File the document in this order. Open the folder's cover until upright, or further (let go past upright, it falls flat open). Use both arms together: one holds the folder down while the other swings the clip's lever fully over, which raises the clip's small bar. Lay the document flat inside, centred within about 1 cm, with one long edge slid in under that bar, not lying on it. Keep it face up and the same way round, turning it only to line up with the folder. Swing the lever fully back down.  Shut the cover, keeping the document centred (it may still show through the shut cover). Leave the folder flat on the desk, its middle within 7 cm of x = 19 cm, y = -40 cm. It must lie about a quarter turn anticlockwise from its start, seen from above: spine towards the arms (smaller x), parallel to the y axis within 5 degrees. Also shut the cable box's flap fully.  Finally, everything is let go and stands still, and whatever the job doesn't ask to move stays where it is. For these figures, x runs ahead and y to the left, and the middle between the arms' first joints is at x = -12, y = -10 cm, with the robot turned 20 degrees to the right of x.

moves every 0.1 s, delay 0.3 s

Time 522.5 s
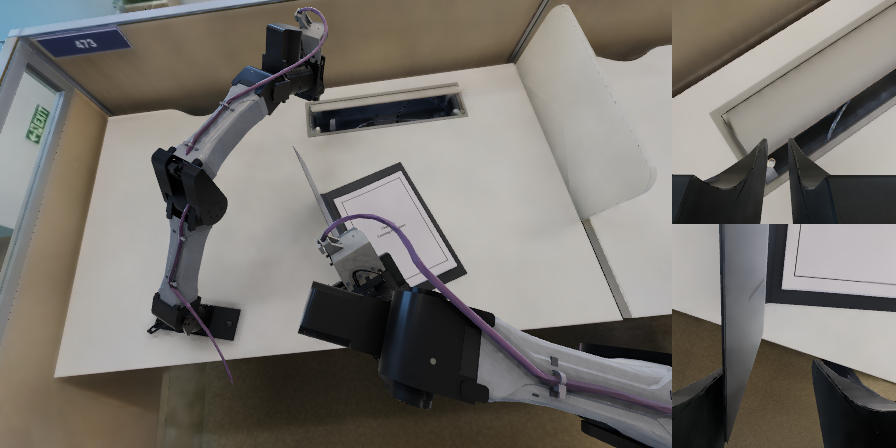C570 R508628257491592539587488547054 L481645400541555573587499451015

R491506504498504500485 L500540505495499503500
R489509505498504500495 L500536505495499503500
R489509504499503500500 L500519505
R489509504498503500500 L501515505499499501500
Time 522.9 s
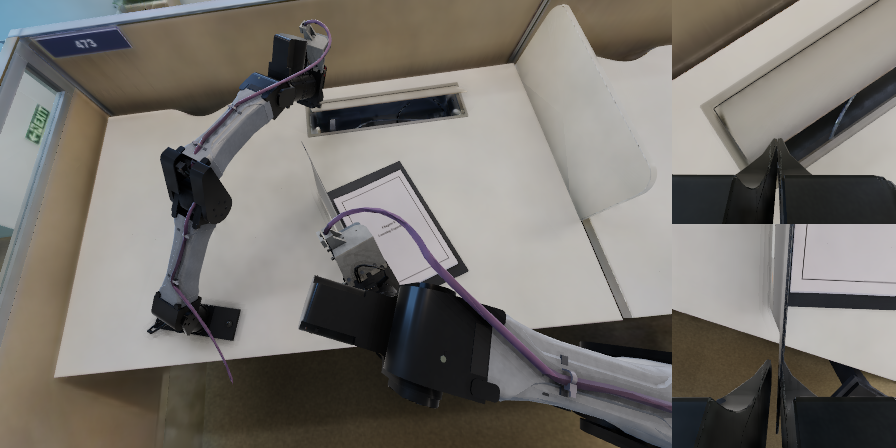C570 R507626258490592539589491544002 L481657400539561569587499451000

R487510505498504501500 L501517504499499501500
R489510504498504500499 L501526503497499502500
R492510502498503499499 L501535500495500503500
R508507500499495499499 L500532499496500503500
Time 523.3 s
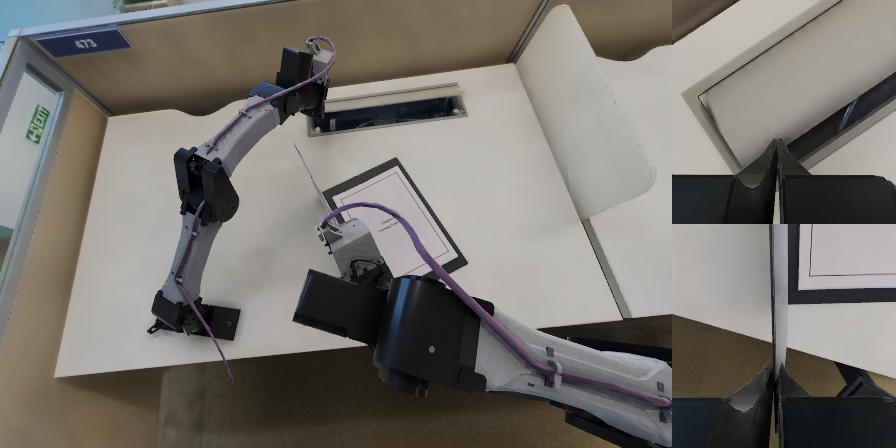C570 R505626260490592539591493541002 L481665400538565566587499451000

R524505499499488499499 L501523499
R525505498498488497499 L501511500
R533506497499483494499 L501510500
R538507498500480495499 L501512499
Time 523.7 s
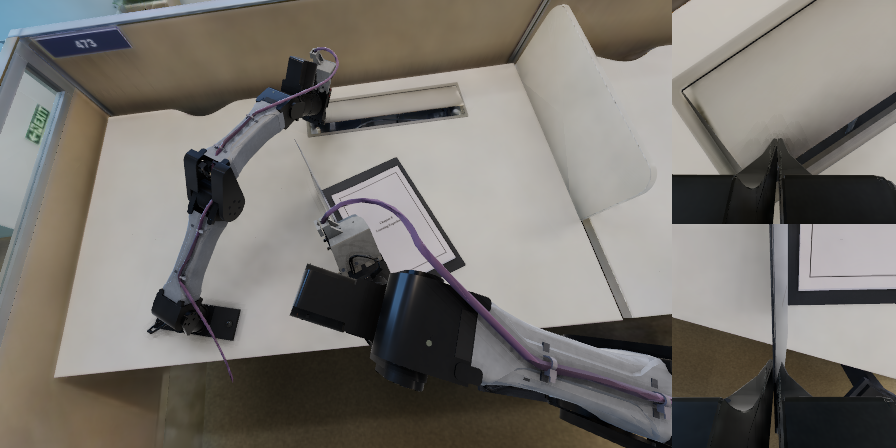C570 R505626261486591538591497542002 L480674400536569563587499451000

R538506497499480495499 L501511498
R542506500501479494499 L501510498
R541507501501477495499 L501509499
R537506499500478496499 L502506499
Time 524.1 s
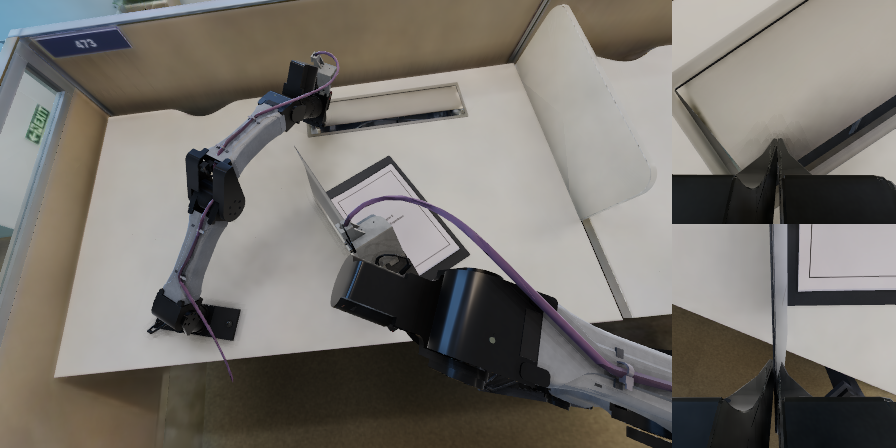C570 R517626260482592535584496554002 L480676400536569563587499451000

R539506501501477495499 L501507498
R538506502501475496499 L501510497
R534506501500477497499 L500512495
R534505502501475497499 L500511495
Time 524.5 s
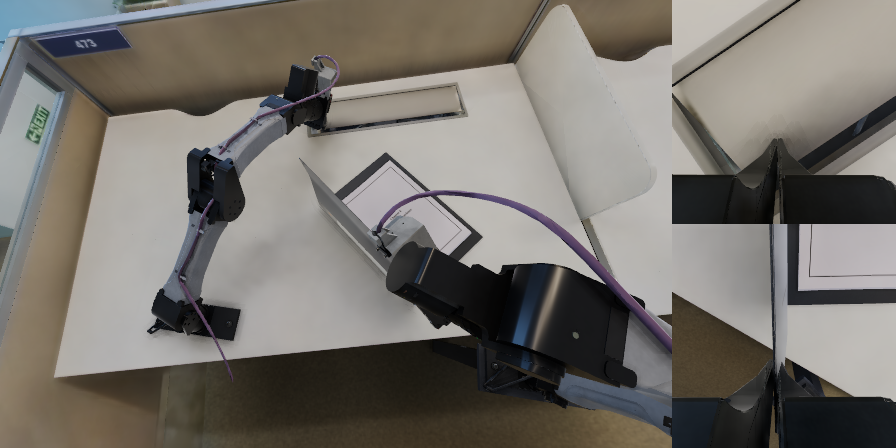C570 R529626262478592533574493567002 L481678401536567564587499451000

R535505504501474497499 L500511495
R531505503501475497499 L500511495
R529505503501475498499 L500497491
R529506504501474498499 L500482488
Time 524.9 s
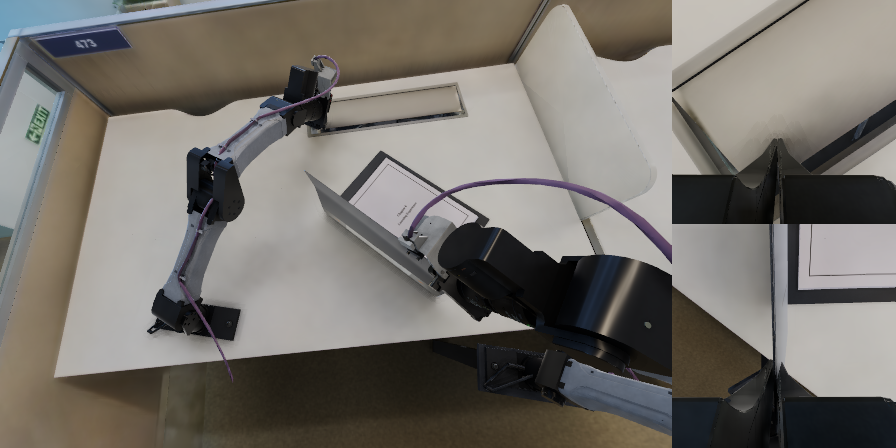C570 R543626265475592531562491578002 L481678401537567565587499451000

R531506504501474498499 L499468487498501501500
R530506505502473498499 L501454486
R529506506502472499499 L505441487503502498500
R528507506502472499499 L509428487506502497500
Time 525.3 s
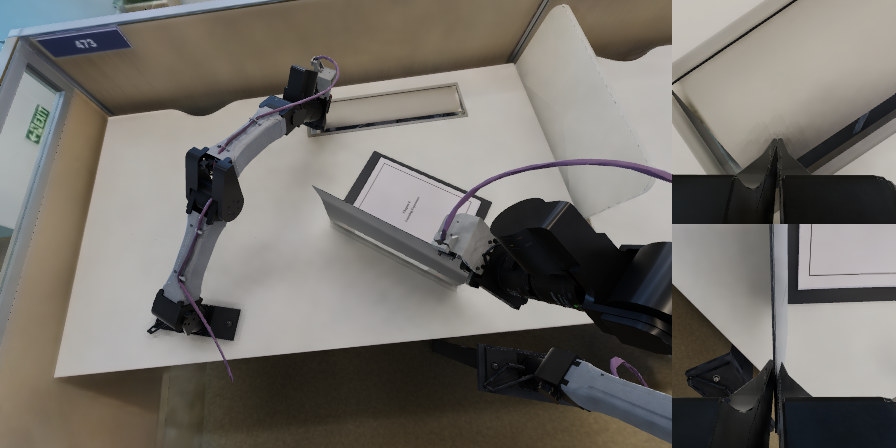C570 R554626268471592528548488587002 L479678398535571562587499451000

R527507507502472500499 L512418486508503496500
R514507503501476500499 L513429491509503495500
R513507504502476501499 L512432489508503495500
R517507506502476501499 L509438485506502497500
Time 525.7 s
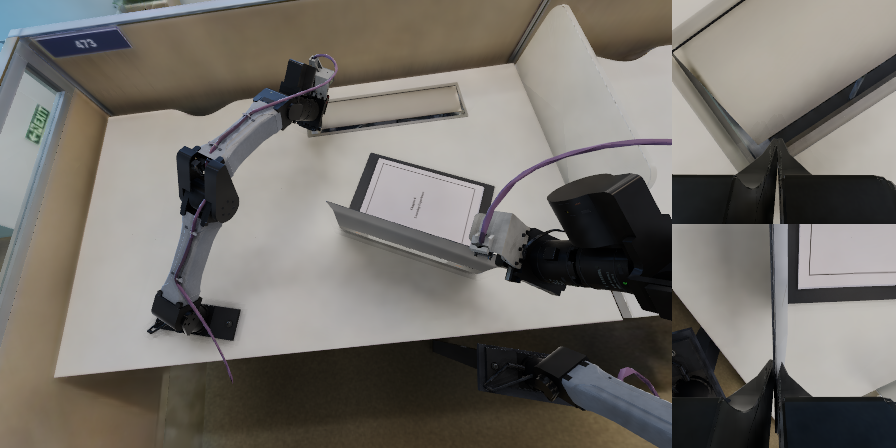C570 R567626272469592525533485593002 L478670393534574558587499451000

R524508511502474502499 L508448487505502497500
R524508514504473502499 L510452494507502496500
R520507516504472502499 L508457498507501496500
R508505512504476502499 L506462500507501496500
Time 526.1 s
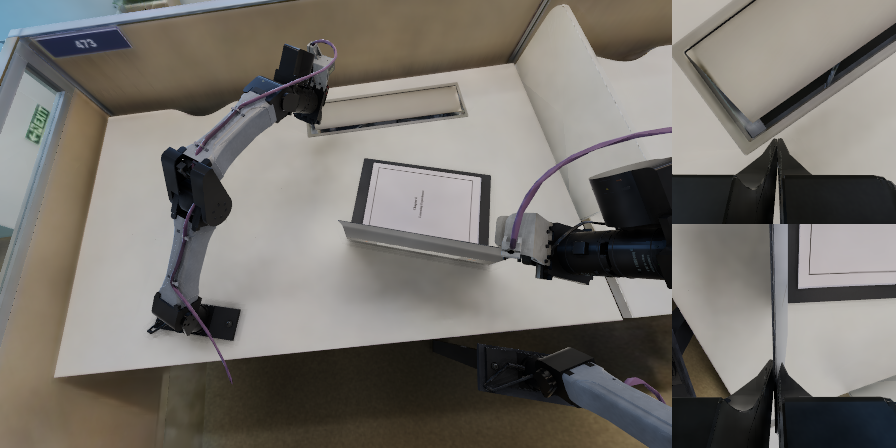C570 R576626275466591522519483597002 L479661389535574558586499449000

R505506512504479502499 L506462501507501496500
R505507512503482502499 L507462501507501496500
R506507511502484502499 L506465501507501496500
R505507510502486502499 L506473501505501497500
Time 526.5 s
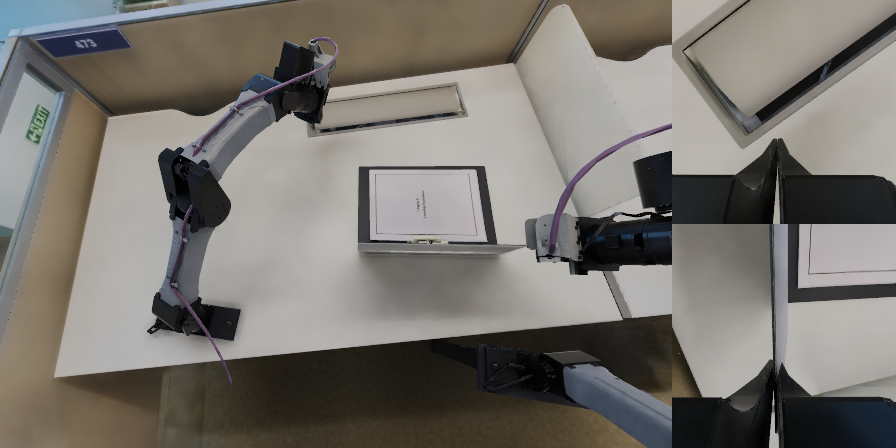C570 R584627279462591519502480598002 L479659388535573558586499449000

R504508509501488502499 L504484502503500498500
R503508508500489502499 L502495502
R502508507500490502499 L500503500
R502508507500491502499 L499504500
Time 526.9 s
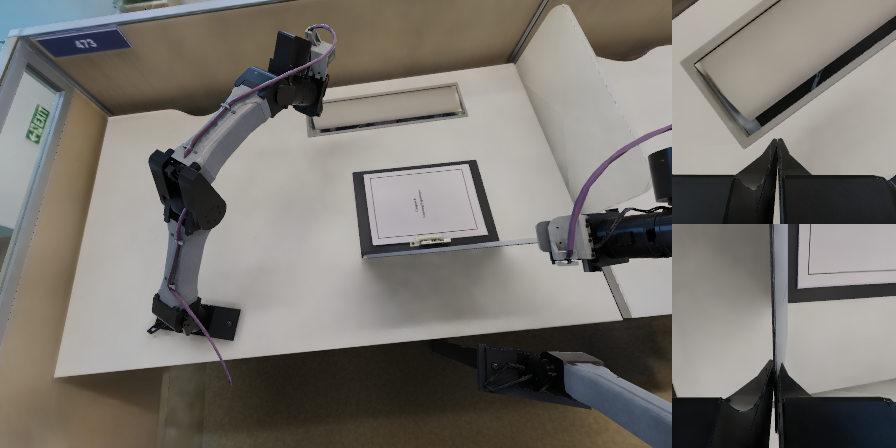C570 R588628282460590518493477597002 L481649388538568562585499448000

R503508507500492502499 L499504500
R501508505499493502499 L499504500
R499508504498494502499 L500504501
R498508502498495502499 L500504501
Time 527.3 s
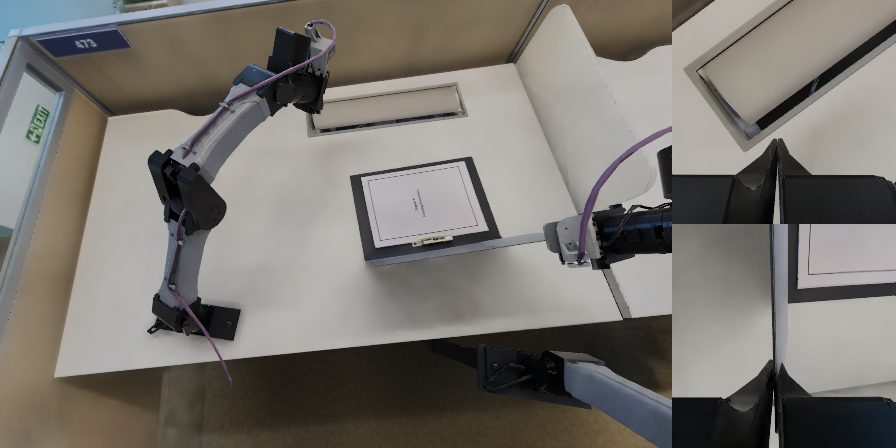C570 R590628283459589518487475596002 L481649388538568562585499448000

R497508502498496502499 L500505501
R496508501497497502499 L499507500
R496508501497497502499 L499508500
R496507501497497501499 L499508500
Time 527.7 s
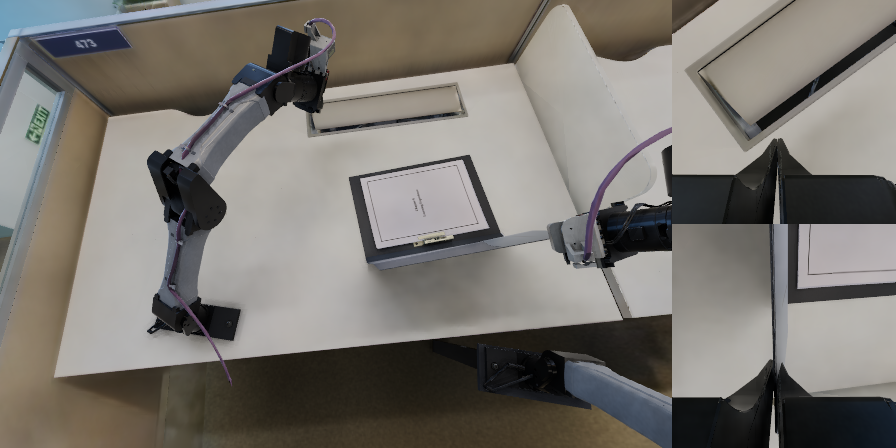C570 R591628284458589518485474595002 L481648388539568562585499448000

R496507500497498501499 L499507500
R497507499497498501499 L499507500
R498507499497499501499 L500507500
R498507499498499501499 L500507500
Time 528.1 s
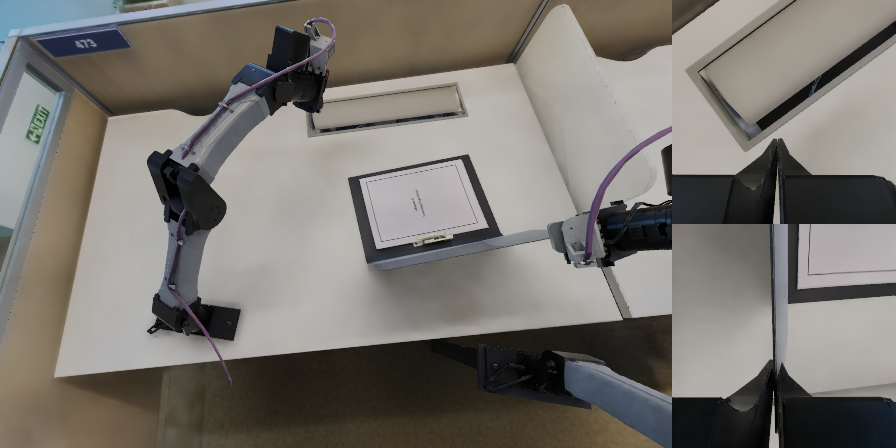C570 R591628285458589517484474595002 L481648388539568562585500448000

R498507499 L500507500
R498507498497499501499 L500506500
R498507498497499501499 L500503500
R498507499
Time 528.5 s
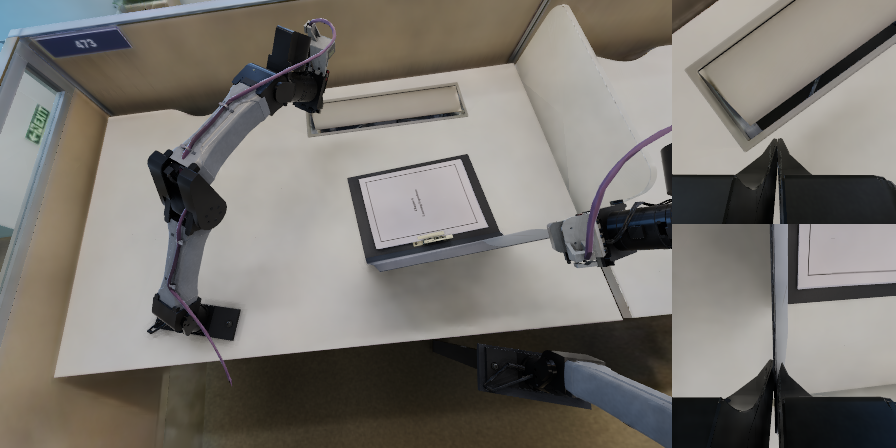C570 R591628285457589517484474595002 L481649388538568562585500448000

R498507498
R498507498
R498507498
R498507498
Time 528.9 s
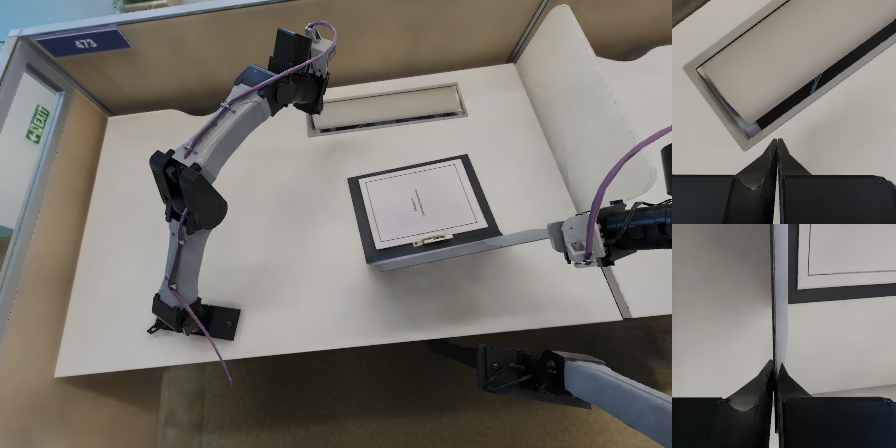C570 R591628285457589517484474595002 L481650388538569562585500448000

R499501498
R500496498
R503496498
R505497496
R506497495
R507498495
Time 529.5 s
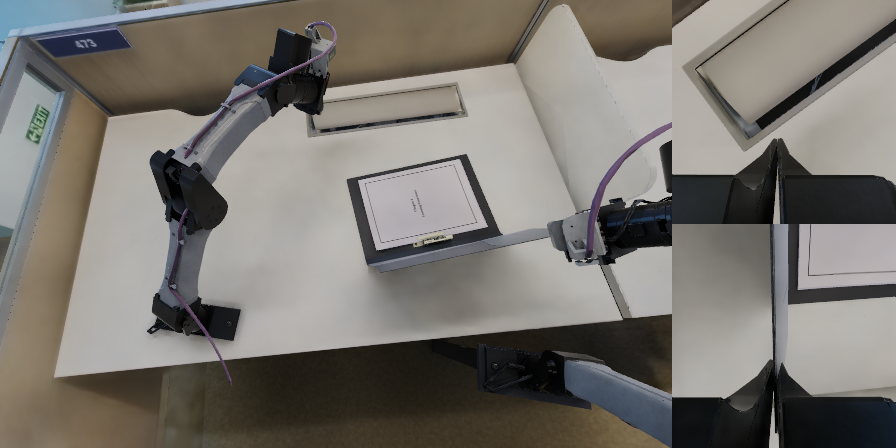C570 R591628285457589515482475595002 L481650388538569562585500448000

R508499496
R506499497499503500499
R504499497499503500499
R503499497499504500499
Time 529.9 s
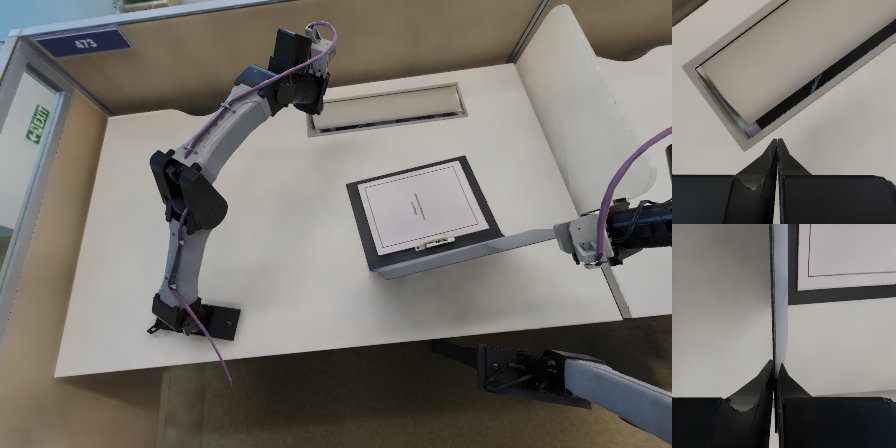C570 R592628284456589514480475595002 L481650388538569562585500448000

R503499497499504500499
R503499497499504500499
R503499497499504500499
R502499497499503500499
R501499497
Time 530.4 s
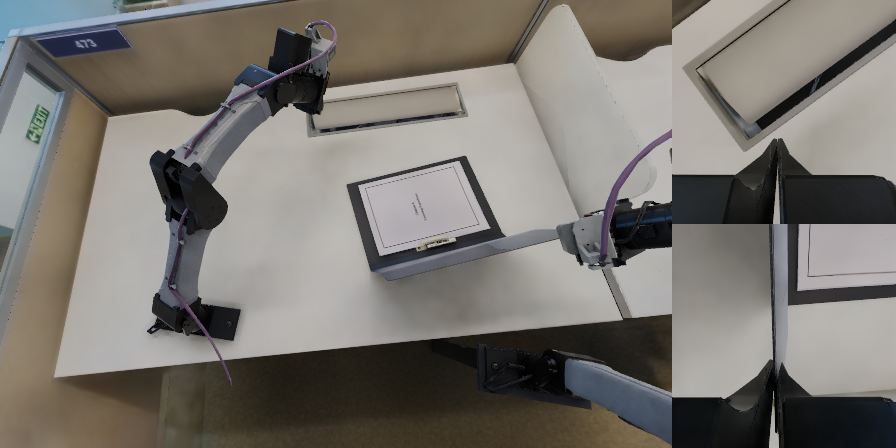C570 R593628284456589514480475595002 L481650388538569562585500448000

R501499497
R501499498
R501499498
R501499498
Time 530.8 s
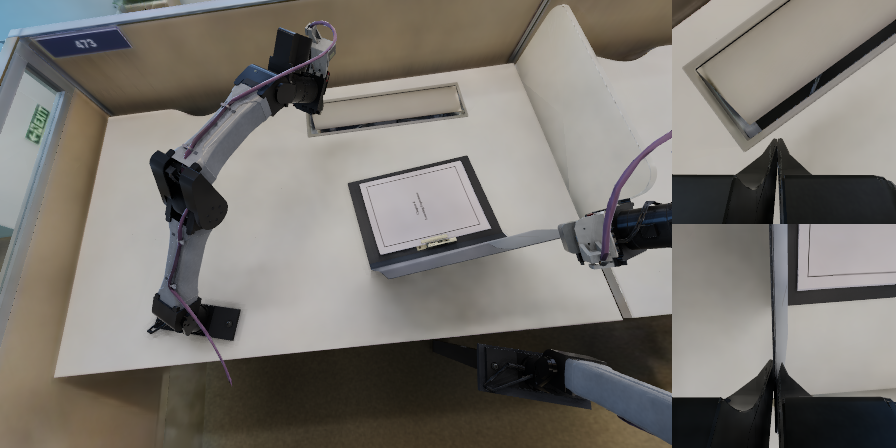C570 R593628284456588514481475595002 L481650388538569562585500448000

hold
hold
hold
hold
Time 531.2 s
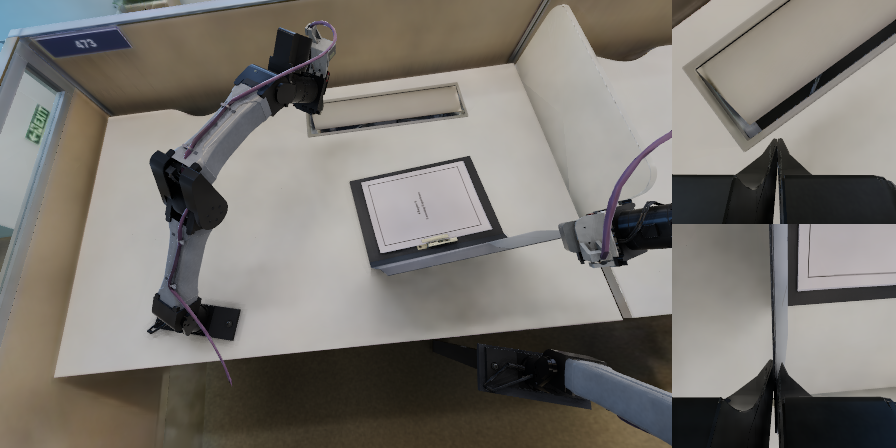C570 R593628284456588515483476595002 L481650388538569562585500448000

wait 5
R496503515501505506540 L500500500500500500540
R493506529501511512540 L500500500500500500540
R488509540501515517540 L499500500500500500540
R484511544500516521540 L500500500500500500521
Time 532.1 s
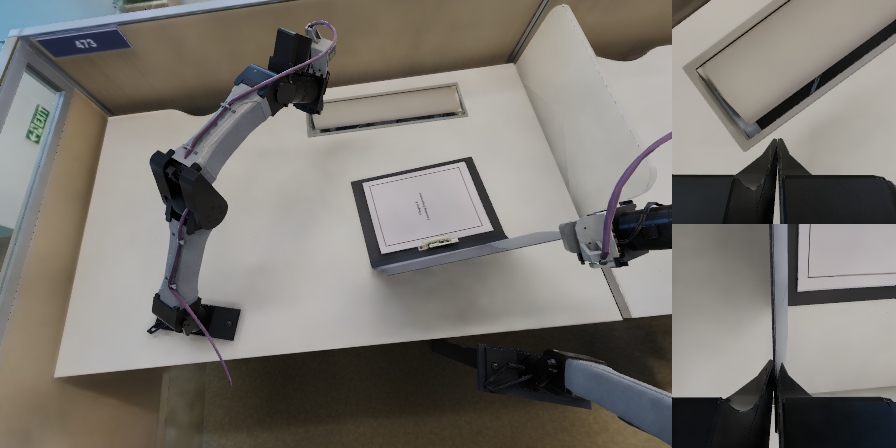C570 R594628283456589515484477596014 L481650388538569562585500448014

R480509541497517522534 L500500500500500500514
R478508538493517522515
R477507538489517522500
R476502540489517521500
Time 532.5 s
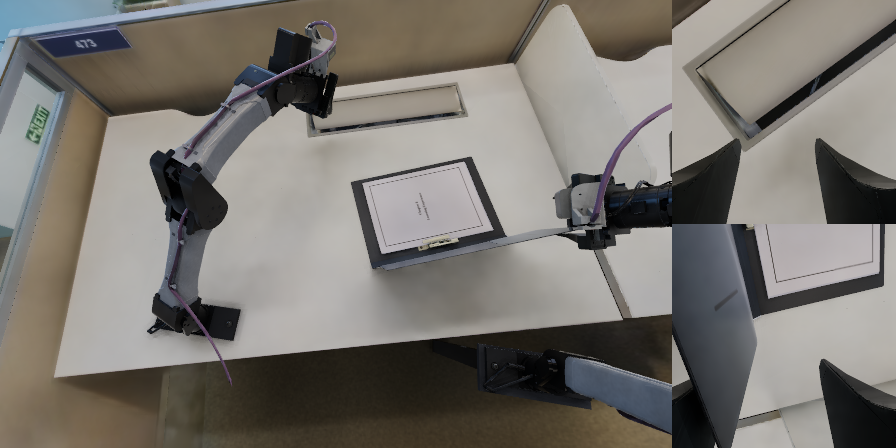C570 R592630297448581526505472596080 L481650388538569562585500448059

R474497542490516521500
R474496541490516520500
R476498539488515519500
R477501536485515518500
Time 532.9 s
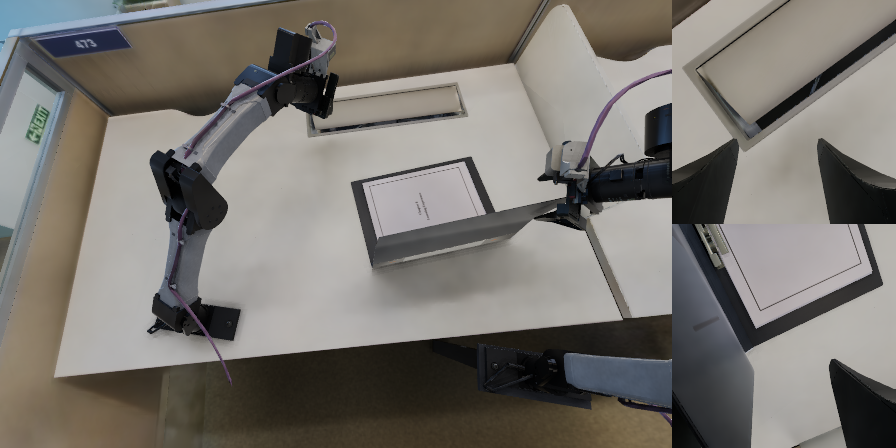C570 R589634309439574528529488595080 L481650388538569562585500448059

R478502534484514517500
R479503534484514516500
R479503534485514515500
R479504533485514515500
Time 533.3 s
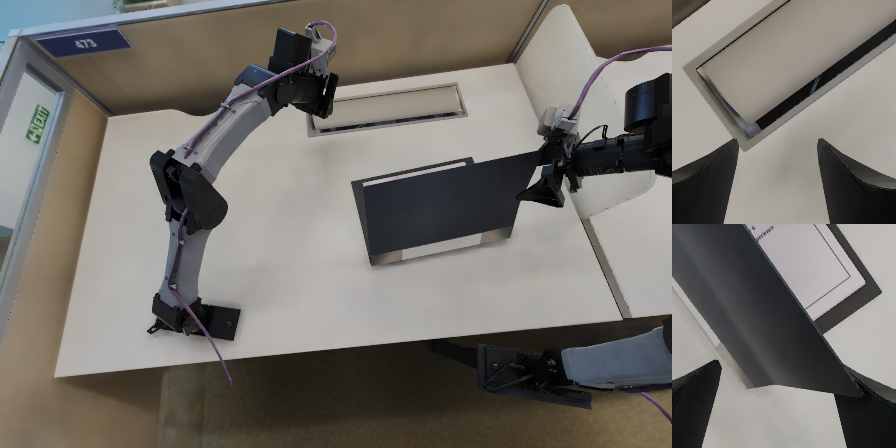C570 R585636320434569529547508588080 L481650388538569562585500448059

R480505532485514515500
R481506531485514515500
R482508530484515514500
R482509529484515514500
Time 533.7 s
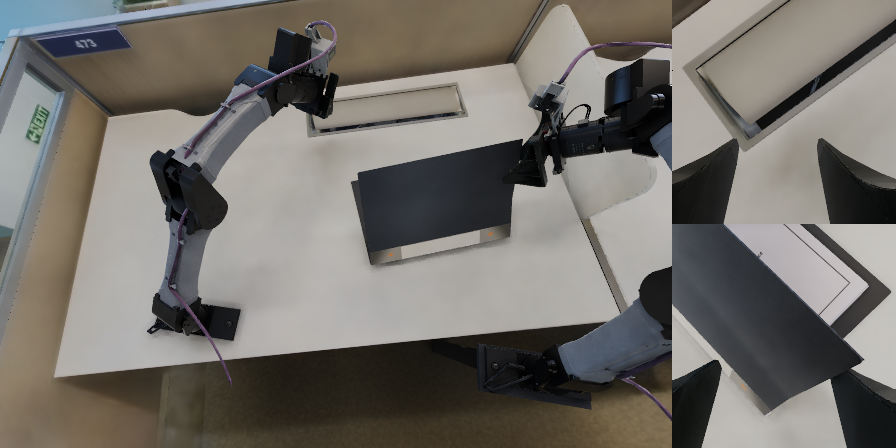C570 R583639329431567528559530575080 L481650388538569562585500448059

R482509529485515514500
R482509529485514514500
R482510528485514515500
R482511528485514515500
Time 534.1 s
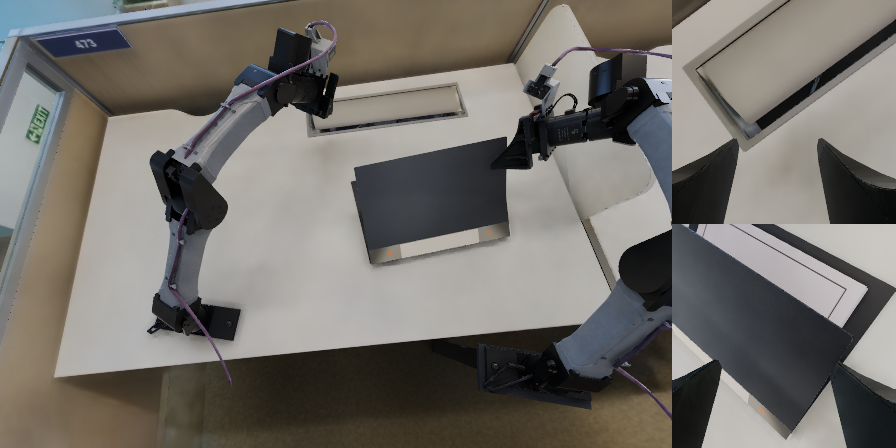C570 R581644338430565530568548555080 L481650388538569562585500448059

R483514526485515515500
R484515525486515515500
R486517524485516515500
R487520522484516516500
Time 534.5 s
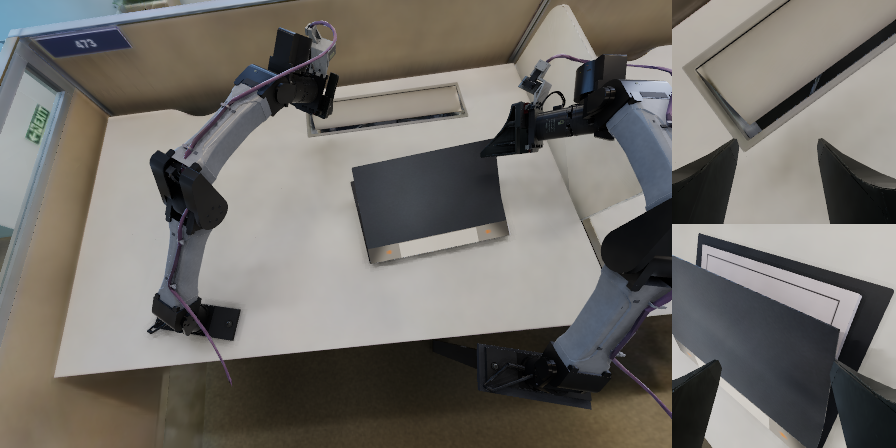C570 R580649346429562533570563532080 L481650388538569562585500448059

R488523520484516517500
R490526518483516517500
R491531513482515518500
R492535510482514519500
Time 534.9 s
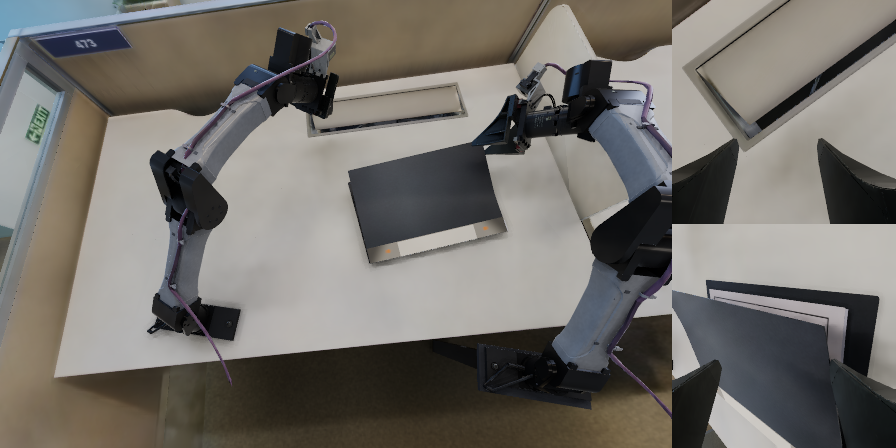C570 R579654354429558540566574511080 L481650388538569562585500448059

R495537508483514520500
R496536507483514521500
R504526498487509516500
R512516488490504511500
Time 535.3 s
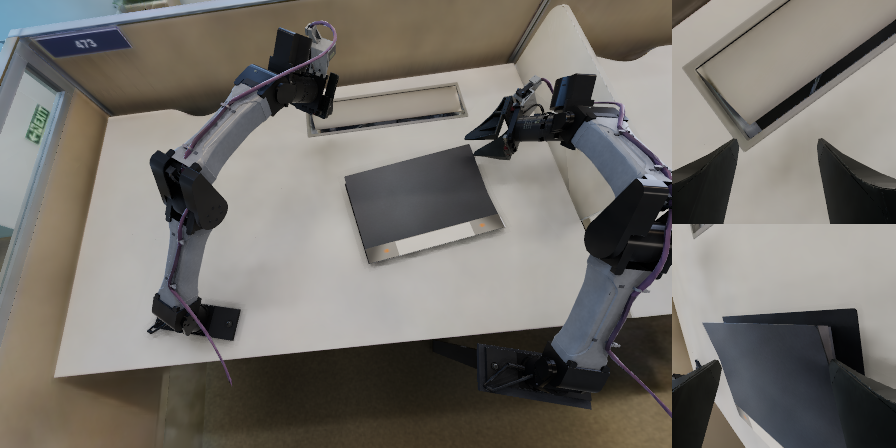C570 R579664361428552547553584487080 L481650388538569562585500448059

R519508486496500506500
R523505486500498504500
R514492486503496502500
R504481486505495501500
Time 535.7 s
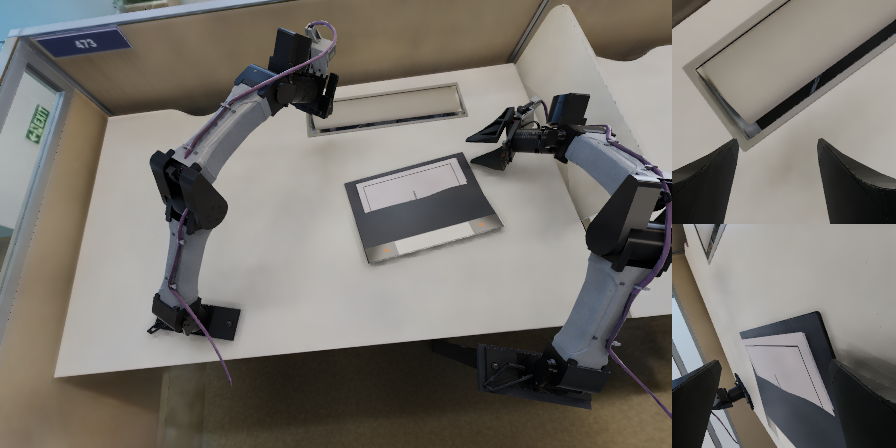C570 R583669359428550547542586472080 L481650388538569562585500448059

R496480490506495500500
R492471492508495500500
R490466493509495500500
R490467492509495500500
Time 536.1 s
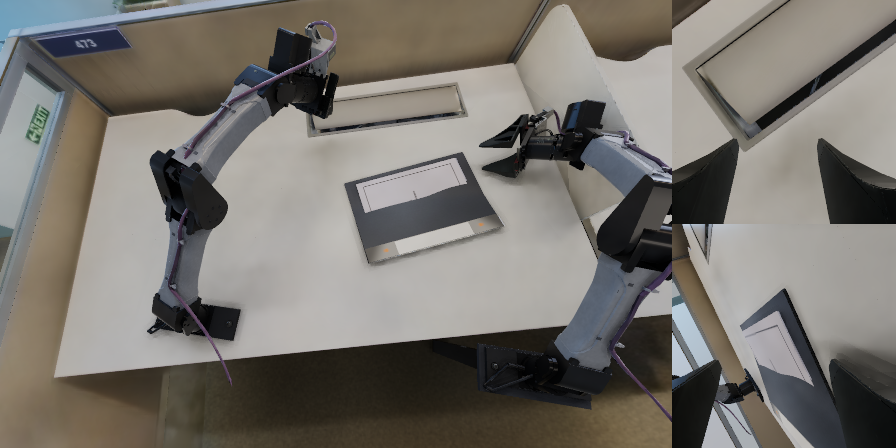C570 R588669355427551546539586467080 L481650388538569562585500448059

R490471493508495500500
R491476493507495500500
R491480493507496500500
R491481494507496500500
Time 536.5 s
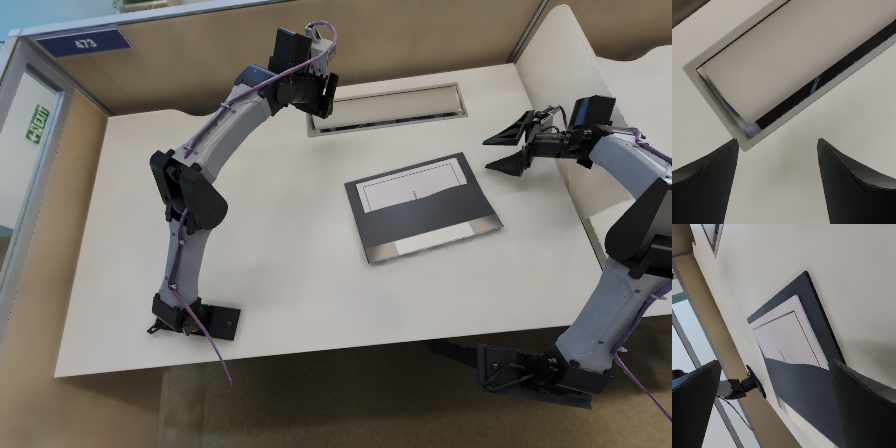C570 R588662353427550547539587469080 L481650388538569562585500448059

R491479495507496500500
R491478496507496499500
R491479496507496500500
R491483497507496500500
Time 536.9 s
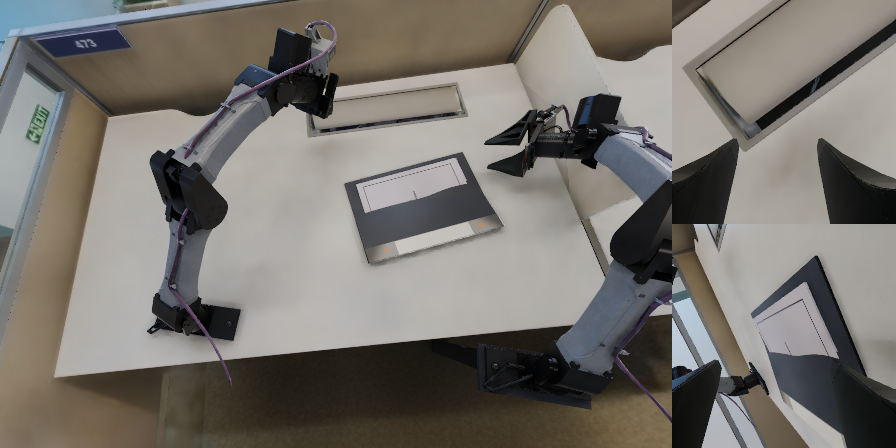C570 R587660351427550546539586469080 L481650388538569562585500448059

R491486497506496500500
R491488498506496500500
R491488498506496500500
R491488498506496500500
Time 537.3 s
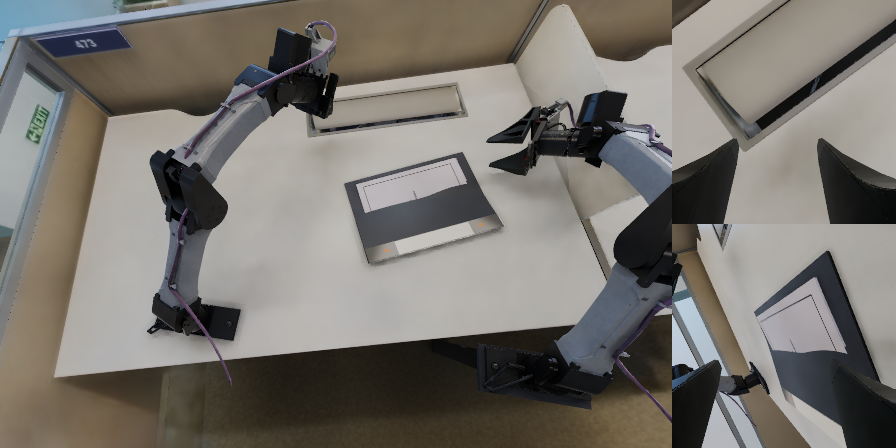C570 R587658351427550547540587469080 L481650388538569562585500448059

R491487499506496500500
R492488500506496500500
R494491500505496500500
R497496500503498499500
hold
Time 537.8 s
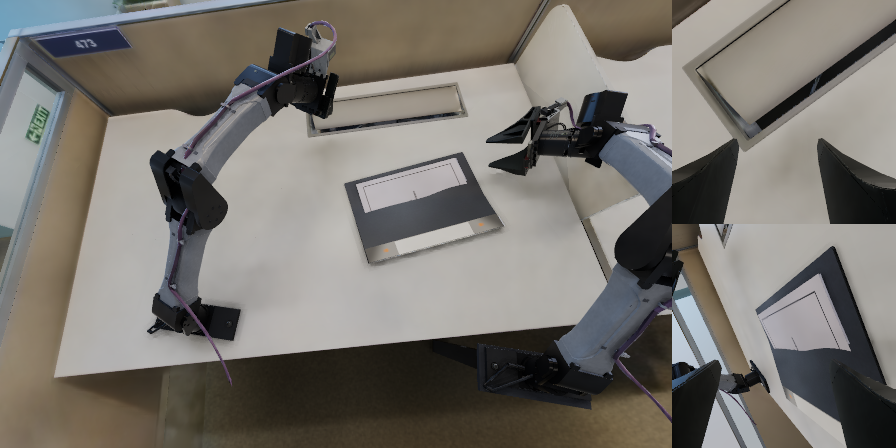C570 R586656350426549547540587472080 L481650388538569562585500448059

hold
hold
hold
hold
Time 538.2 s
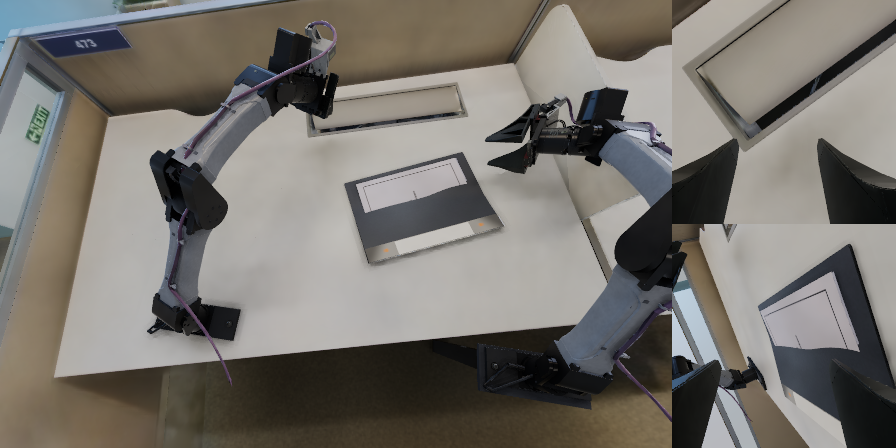C570 R585655350425548546540588475080 L481650388538569562585500448059

hold
hold
hold
hold
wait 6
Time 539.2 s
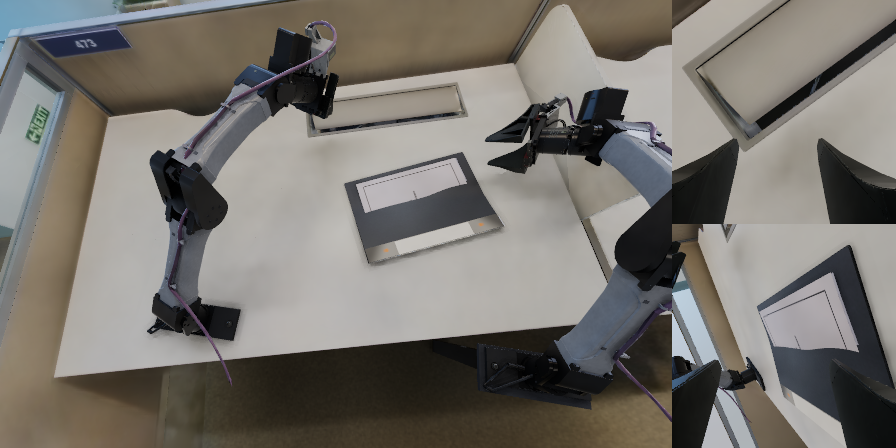C570 R585655350425548546541588475080 L481650388538569562585500448059

done
